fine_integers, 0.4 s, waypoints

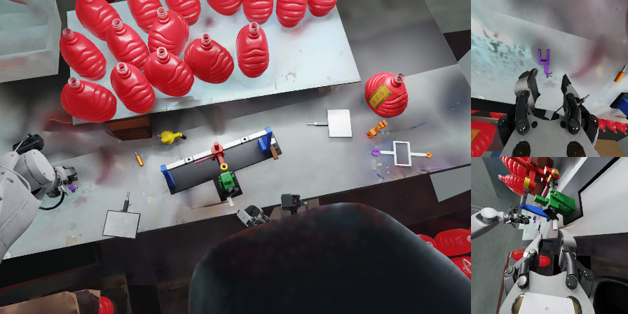R 324 -30 79, 81 53 -25, 6 -50 -87, 28. L 533 409 58, 23 3 -97, 25 -97 3, 43. Camera 163 35 1042, 31 -8 -95, -26 -97 0
32392,-2977,7864,-18796,5032,-10065,2793,53349,40893,5808,30936,3937,3680,4291

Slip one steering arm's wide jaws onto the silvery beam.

32392,-2971,7863,-18802,5040,-10064,2862,54246,42641,5052,31337,3198,4335,4408
